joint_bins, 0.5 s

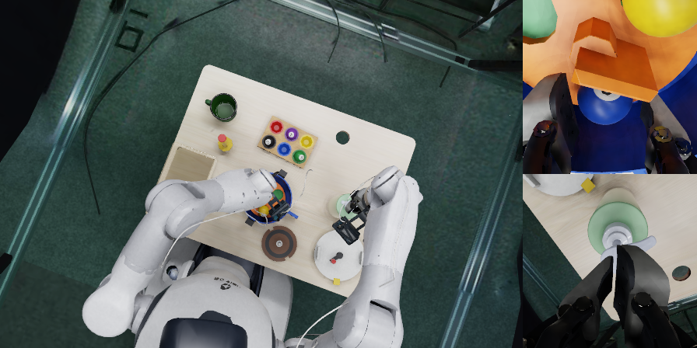R joints -127 82 92 -76 -90 -31 -79, 426 -259 289, -23 13 -97, 50 87 -1, 0. L joints 162 102 -121 -81 13 -32 -16, 391 21 32, 0 0 -100, -86 50 0, 49. Camera 334 -13 1535, 8 3 -100, 34 -94 0

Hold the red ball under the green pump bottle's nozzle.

128 128 128 128 128 128 128 0 113 119 118 117 125 121 121 100
